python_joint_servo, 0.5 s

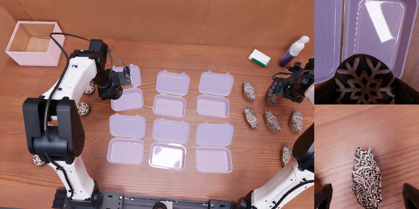R joints -24 122 91 -32 -4 -6, 472 -450 83, 45 -12 -89, -29 -96 -1, 72. L joints 2 115 89 -58 9 73, 404 236 100, 12 -16 -98, -95 -31 -6, 55. Camera 44 42 803, 41 2 -91, 8 -100 1
right.servo_j([-0.419, 2.127, 1.589, -0.551, -0.073, -0.105])
right.gripper.move(0.072)
left.servo_j([0.028, 1.998, 1.555, -1.015, 0.159, 1.281])
left.gripper.move(0.055)

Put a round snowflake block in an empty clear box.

right.servo_j([-0.407, 2.160, 1.602, -0.536, -0.056, -0.103])
left.servo_j([0.006, 1.977, 1.487, -0.963, 0.194, 1.343])
left.gripper.move(0.014)
